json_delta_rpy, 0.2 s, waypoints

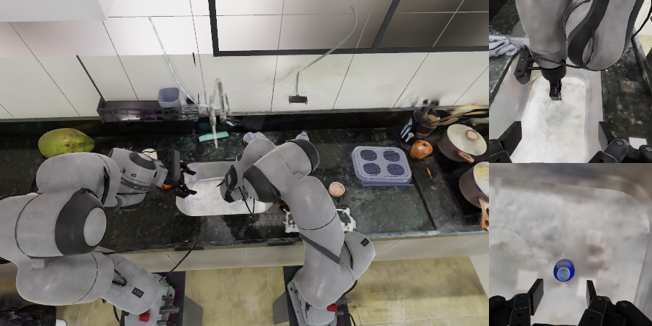R 446 -75 -116, -3 -1 -100, 10 -100 1, 54. L 390 137 152, 6 -71 -70, -100 -9 0, 88. Camera -146 -29 1158, 53 -4 -85, -5 -100 1

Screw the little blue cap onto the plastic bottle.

{"right": {"position": {"x": 10.7, "y": 3.0, "z": -20.3}, "rotation": {"roll": 0.5, "pitch": -1.6, "yaw": -0.5}}, "left": {"position": {"x": 0.0, "y": -0.1, "z": -0.2}, "rotation": {"roll": 0.1, "pitch": 0.0, "yaw": 0.0}}}
